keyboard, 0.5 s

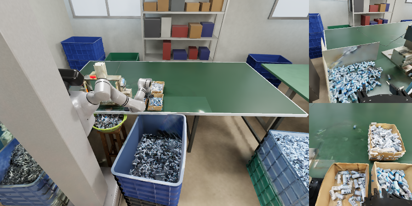R -46 803 1128, 7 82 57, 100 -7 -2, 15. L -908 697 1045, 36 59 72, 90 -2 -44, 64. Camera 876, 0 61 80, 100 0 0

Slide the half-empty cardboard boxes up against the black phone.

R> a2 r49 s30 z39
